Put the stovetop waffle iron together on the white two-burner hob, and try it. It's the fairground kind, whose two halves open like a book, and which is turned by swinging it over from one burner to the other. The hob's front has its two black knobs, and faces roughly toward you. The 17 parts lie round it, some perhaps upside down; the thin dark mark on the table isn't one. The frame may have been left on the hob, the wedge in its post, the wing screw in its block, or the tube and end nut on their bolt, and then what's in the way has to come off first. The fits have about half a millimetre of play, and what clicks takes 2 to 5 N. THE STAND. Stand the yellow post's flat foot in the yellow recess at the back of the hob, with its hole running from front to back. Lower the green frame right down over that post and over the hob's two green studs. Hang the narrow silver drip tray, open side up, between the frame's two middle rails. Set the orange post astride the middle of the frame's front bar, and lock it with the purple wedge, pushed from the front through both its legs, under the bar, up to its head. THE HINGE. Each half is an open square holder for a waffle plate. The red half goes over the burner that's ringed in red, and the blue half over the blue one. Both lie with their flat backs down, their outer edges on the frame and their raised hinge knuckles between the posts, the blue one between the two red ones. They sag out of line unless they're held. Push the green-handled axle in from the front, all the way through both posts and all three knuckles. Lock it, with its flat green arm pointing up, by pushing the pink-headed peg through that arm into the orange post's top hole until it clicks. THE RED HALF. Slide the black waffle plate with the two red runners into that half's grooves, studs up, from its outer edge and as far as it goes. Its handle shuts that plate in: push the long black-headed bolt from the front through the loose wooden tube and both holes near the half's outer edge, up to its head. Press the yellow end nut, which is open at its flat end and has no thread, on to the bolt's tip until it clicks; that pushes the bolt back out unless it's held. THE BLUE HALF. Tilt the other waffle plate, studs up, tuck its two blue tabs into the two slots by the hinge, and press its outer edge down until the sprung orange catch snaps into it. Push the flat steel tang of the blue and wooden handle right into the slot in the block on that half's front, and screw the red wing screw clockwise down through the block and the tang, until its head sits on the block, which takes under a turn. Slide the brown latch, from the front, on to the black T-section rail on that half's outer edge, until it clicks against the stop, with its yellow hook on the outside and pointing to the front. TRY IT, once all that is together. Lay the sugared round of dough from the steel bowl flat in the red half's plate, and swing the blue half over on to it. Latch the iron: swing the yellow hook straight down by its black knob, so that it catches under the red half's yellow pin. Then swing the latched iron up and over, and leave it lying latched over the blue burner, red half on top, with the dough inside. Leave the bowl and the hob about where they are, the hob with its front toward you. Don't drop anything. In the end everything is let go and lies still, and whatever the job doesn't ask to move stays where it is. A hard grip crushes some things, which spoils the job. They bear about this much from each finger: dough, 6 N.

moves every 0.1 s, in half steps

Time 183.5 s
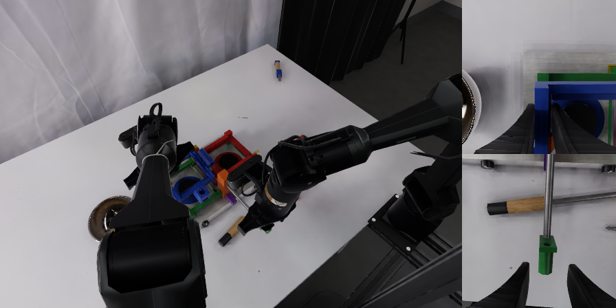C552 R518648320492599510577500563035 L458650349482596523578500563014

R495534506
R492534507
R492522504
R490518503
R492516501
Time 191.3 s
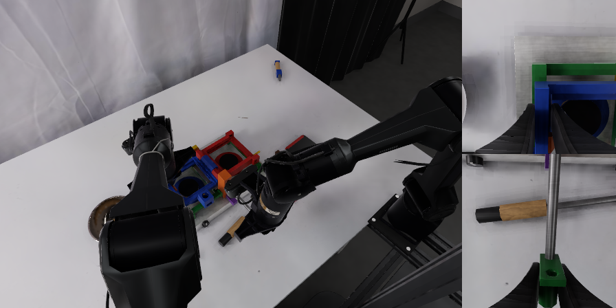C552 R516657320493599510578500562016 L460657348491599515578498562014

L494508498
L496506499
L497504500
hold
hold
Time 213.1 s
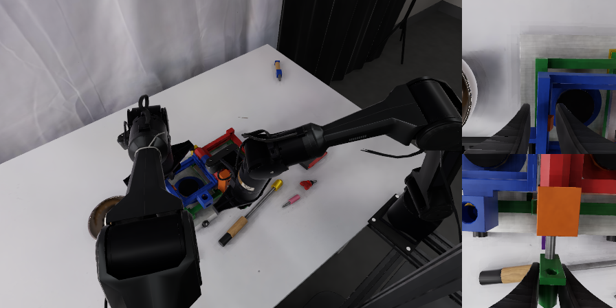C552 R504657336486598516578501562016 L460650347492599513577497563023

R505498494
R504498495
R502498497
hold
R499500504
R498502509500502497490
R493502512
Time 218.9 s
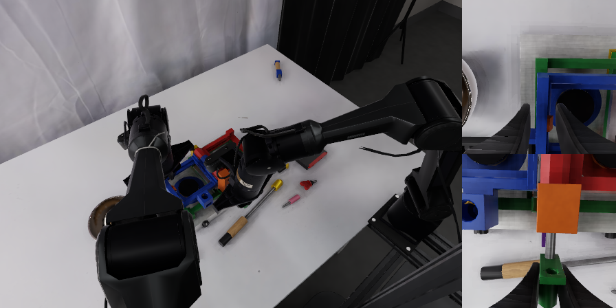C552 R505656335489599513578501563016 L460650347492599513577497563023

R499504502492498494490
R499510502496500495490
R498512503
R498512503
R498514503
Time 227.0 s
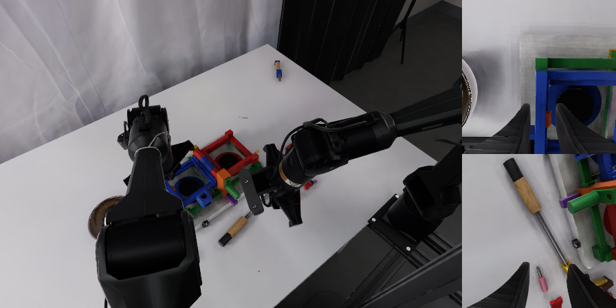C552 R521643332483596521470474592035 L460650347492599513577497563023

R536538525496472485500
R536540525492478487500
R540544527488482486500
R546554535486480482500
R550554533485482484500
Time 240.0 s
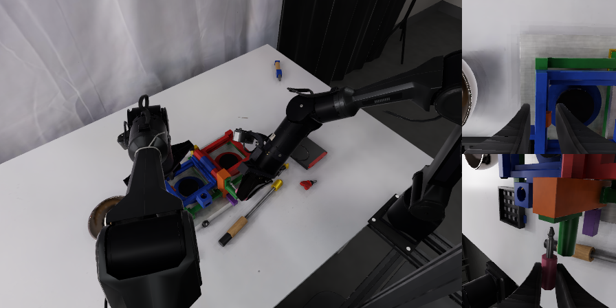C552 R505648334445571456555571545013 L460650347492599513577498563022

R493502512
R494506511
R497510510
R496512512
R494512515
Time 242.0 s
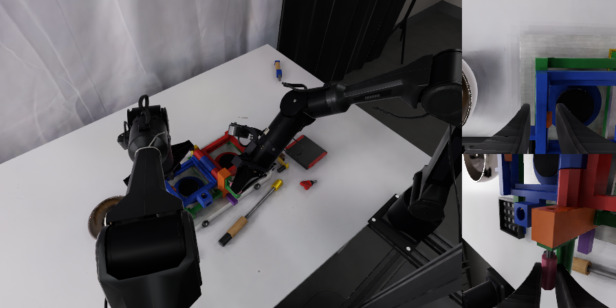C552 R502649338444571457555571544013 L460650347492599513577498563022

R503500490
R503500490
R503500492
R504500495
R504498495
R504498495
R499498502
R495498506
R492498514
R487498518
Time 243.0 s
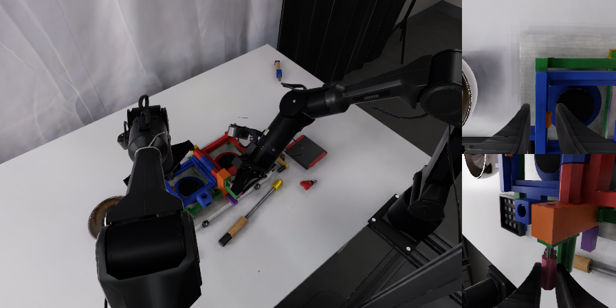C552 R502649337445570455555571544013 L460650347492599513577498563022

R486498522
R486498525
R489500522
R489498522
R486498525
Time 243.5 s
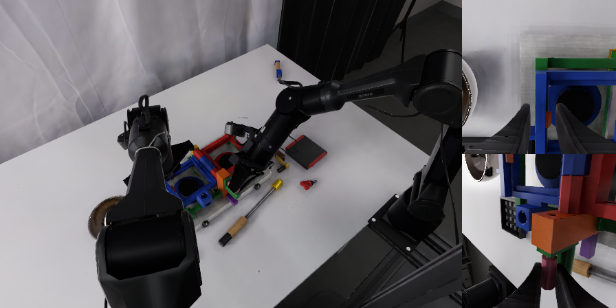C552 R501649339446570454554571544013 L460650347492599513577498563022

R488500523
R489500522
R490500520504504501490
R491500518504504501490
R492500517
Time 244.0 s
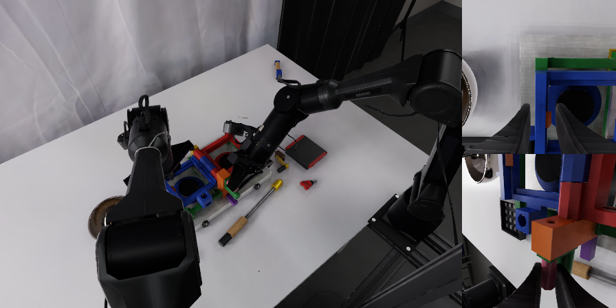C552 R500649340446570454555571544013 L460650347492599513577498563022

R492500517
R492500517
R494500515
R494500511
R494500511
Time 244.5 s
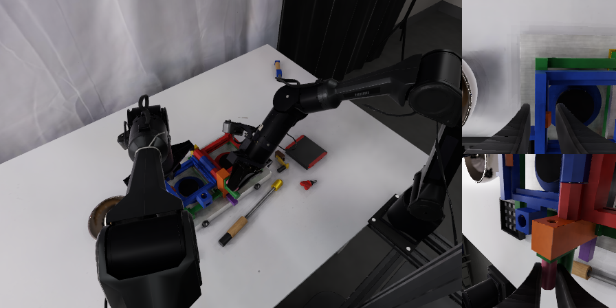C552 R500649340446570453555571544013 L460650347492599513577498563022

R494500511
R494500511
R496500509
R496500509
R496500509
R496500509
R497500508
R497500508
R497500508
R497500508
R497500508
R497500508
R497500508
R504500498
R508498489503500502490
R508498489503500502514
R507498490502500501509
R508498489500500500506
R514496475494494498500
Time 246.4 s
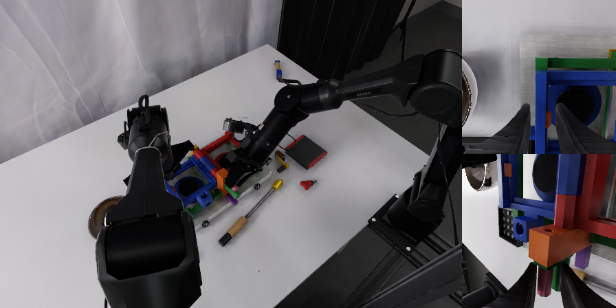C552 R499649342444571458555570545022 L460650347492599513577498564022

R514498475494494498500
R514496475494494498500
R514496475495494496500
R522484487495494496500
R533472500495494496500
R550482517502494491540
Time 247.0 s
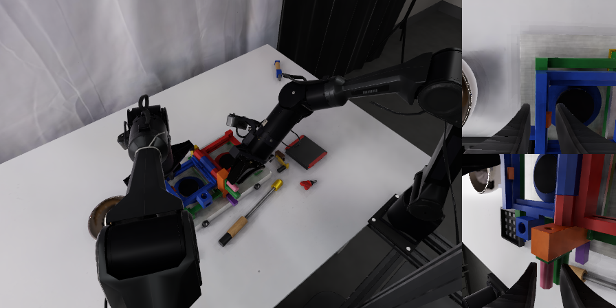C552 R501646344443571459555570545029 L460650347492599513577498564022

R562498527506492485540
R569520534511492478540
R572536537515490474540
R572544537516490472531
R574544538514492471514
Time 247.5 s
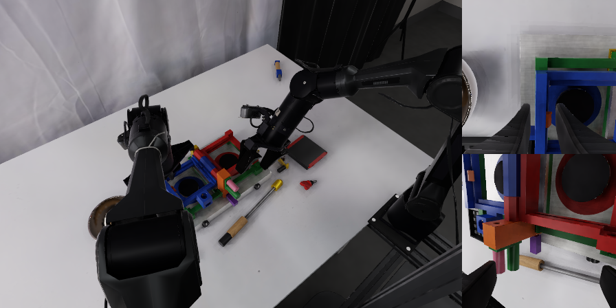C552 R513650355452582467563558552098 L460650347492599513577498564022

R576540539516492469500
R577538540516492469500
R556526522510492477500
R558524523508494479500
R564524528511494476500
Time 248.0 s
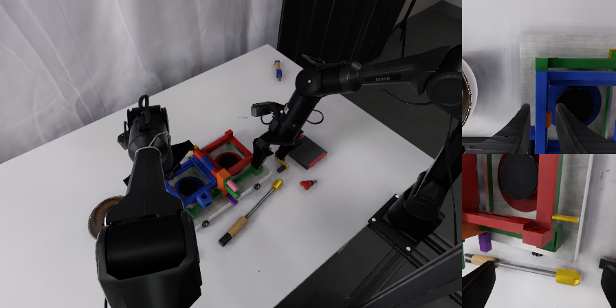C552 R523655364465591476569542559099 L460650347492599513577498564022

R577528538513494472500
R559522524510494477500
R560520523508494476500
R566518529509496474500
R578520539512496471500
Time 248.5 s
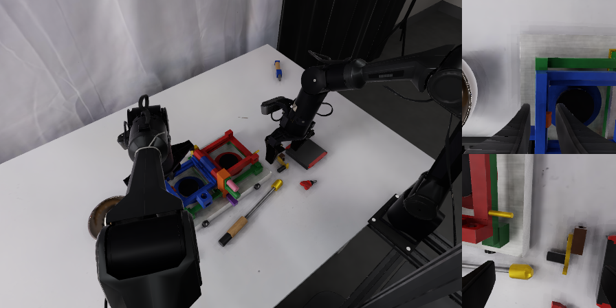C552 R534659373477596486573527563099 L460650347492599513577498564022

R561516526508496476500
R559514522507496478500
R557512520507496478500
R557510520507498478500
R554510518506496479500
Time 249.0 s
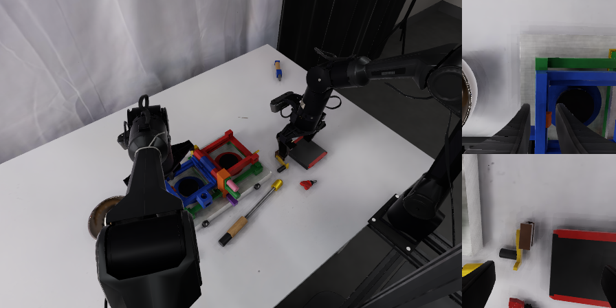C552 R544661381488599494575513565099 L460650347492599513577498564022

R543506510503498482500
R538506506502498484500
R535504504501498486500
R533504502501498486500
R530504500500498487500
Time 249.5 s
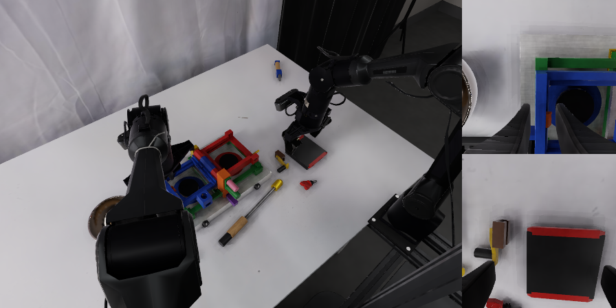C552 R548662384493600498575507565099 L460650347492599513577498564022

R530504500500498487500
R530504500500498487500
R528504499500498487500
R524502495498498489500
R519502492497498490500
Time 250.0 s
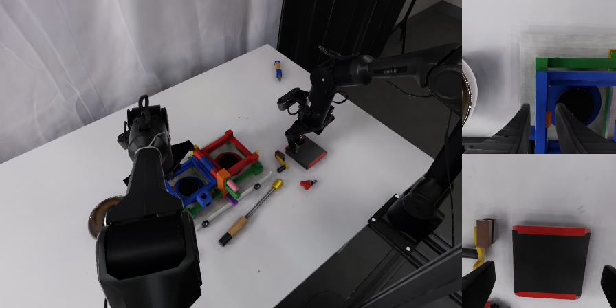C552 R551662386497600500575502566099 L460650347492599513577498564022

R516502489496498492500
R514502488496498492500
R514502488496498492500
R512502491496498495500
R506502492
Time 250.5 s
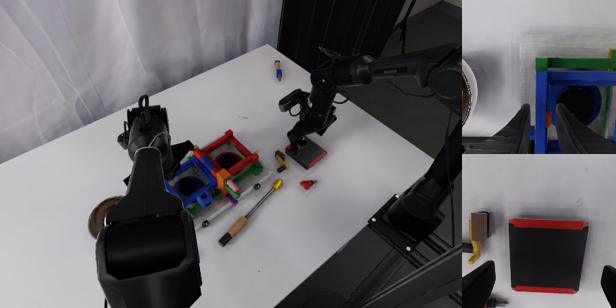C552 R553662385499600499575501566099 L460650347492599513577498564022

R502500497
hold
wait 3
R498516499
R497530498498500499500
R497534498
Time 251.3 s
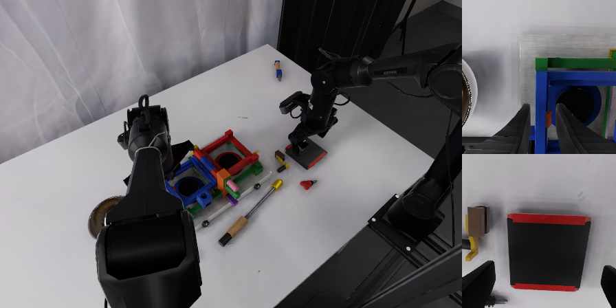C552 R554664384501600498575501566099 L460650347492599513577498564022

R496536502
R496536502
R497534500
R496526499
R496524499
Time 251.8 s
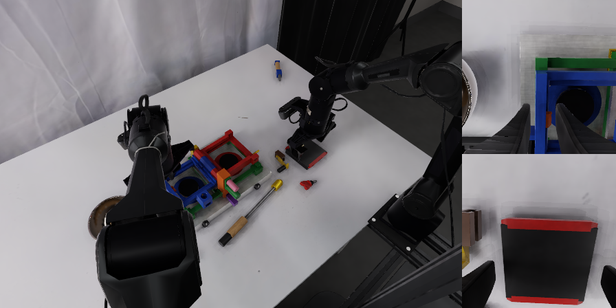C552 R554668384501600497575501566099 L460650347492599513577498564022

R494524501
R497528500
R497530500
R497524500
R496518499
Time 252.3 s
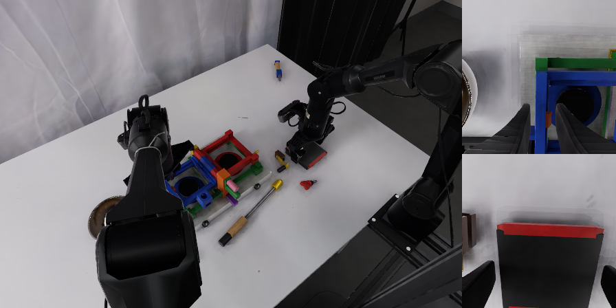C552 R554671384501600498575501566099 L460650347492599513577498564022

R496512499
R496512499
R498512499
R498512499
R498508499
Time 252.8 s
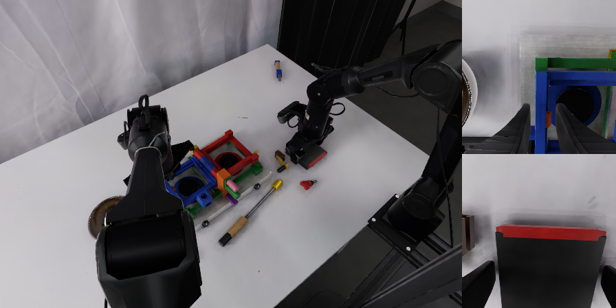C552 R554672384501600498575501566099 L460650347492599513577498563022

R498504499
hold
hold
hold
R500500500500500500470
R500500500500500500470
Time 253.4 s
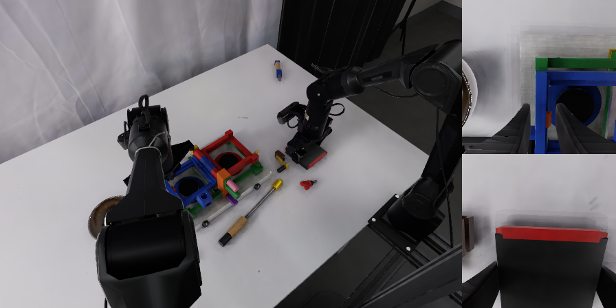C552 R554673384501600498575501566085 L460650347492599513577498563022

R502484501500500500484
R503466502500500500486
R503454502500500500486
R502442504502502501486
R499454504
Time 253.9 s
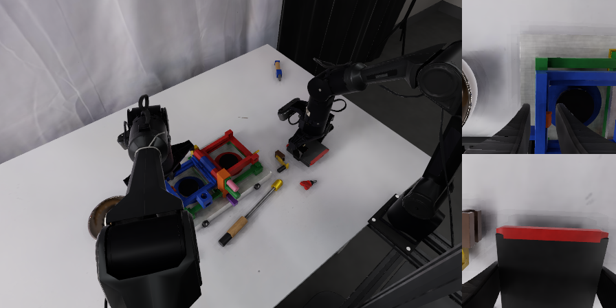C552 R554668384501600497575501566084 L460650347492599513577498563022

R499468504
R499480504
R498484506
R498484506
R498484506
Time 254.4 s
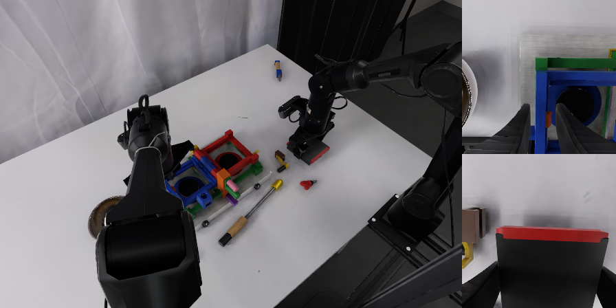C552 R554667384501600497575501566084 L460650347492599513577498563022

R498486506
R500492503
R502496501
hold
hold
hold
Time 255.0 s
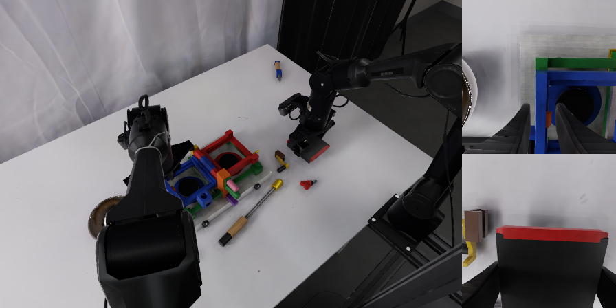C552 R553665384500600498575501566084 L460650347492599513577498563022

R481492508509490504490 L501484496506492495540
R461486516516482509490 L503468490512482491540
R438476523524472515490 L508450483518470483540
R424468528530466520490 L508442479521462478540
R416462529533462522490 L508440479524460475529
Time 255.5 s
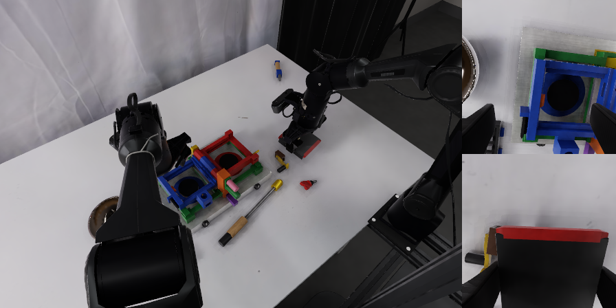C552 R546662387493599508567499574084 L462641344498598521567486573091

R414458528533462522490 L510440480526460475512
R412452521533462522490 L512440481526460475500
R411450518533462522490 L512440481526460475500
R410444513535462524490 L511438478525460474500
R409442512535462524490 L511440478526460472500
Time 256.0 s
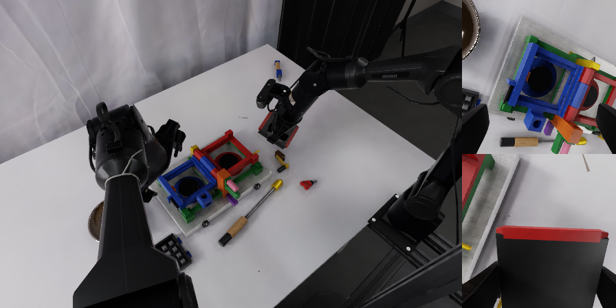C552 R530653390476594523548491587084 L465628339506593537542464583097

R408438506535464524490 L511440478526460472500
R407438500536464525490 L511440478526460472500
R408438496536464525490 L512442477526460472500
R408438493536464525490 L512442477524462471500
R410438487535464526490 L512444474526462469500
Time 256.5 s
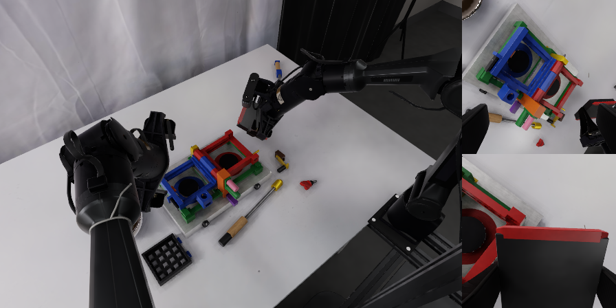C552 R514643390456583534530478593084 L468615333511583554511445583097

R409438482537464528490 L512444474526464469500
R409442474536464529490 L510452477523468472500
R411444468534466528490 L507458480521472476500
R414448461534464528490 L502476491515480484500
R416452455532464527490 L497490498509488492500
